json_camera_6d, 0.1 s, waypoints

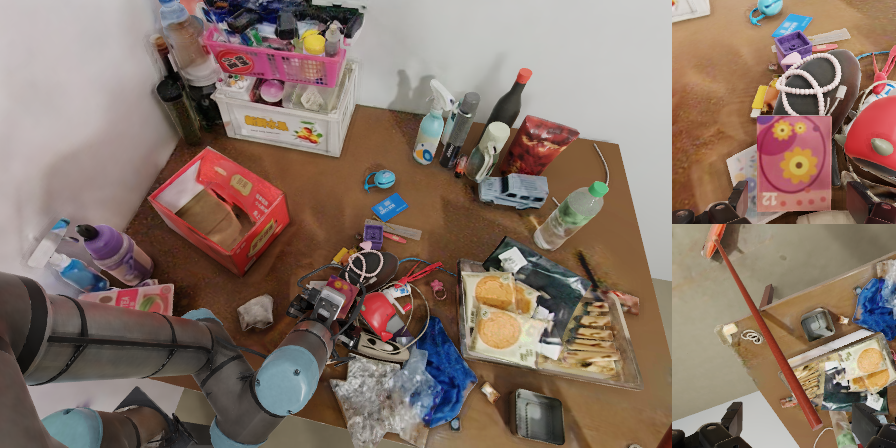R 388 283 268, 28 14 95, -80 -52 31, 88. L -10 181 772, 19 -8 98, 88 45 -13, 81. Camera 809, 0 -52 -86
{"right": {"position": [0.388, 0.283, 0.268], "rotation": [-0.540, 0.841, 0.036, -0.795, -0.524, 0.305], "gripper": 0.088}, "left": {"position": [-0.010, 0.181, 0.772], "rotation": [0.430, -0.890, -0.151, 0.884, 0.449, -0.132], "gripper": 0.081}}

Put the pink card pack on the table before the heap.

{"right": {"position": [0.388, 0.283, 0.268], "rotation": [-0.540, 0.841, 0.036, -0.795, -0.524, 0.305], "gripper": 0.088}, "left": {"position": [-0.007, 0.182, 0.781], "rotation": [0.433, -0.890, -0.146, 0.883, 0.451, -0.132], "gripper": 0.081}}
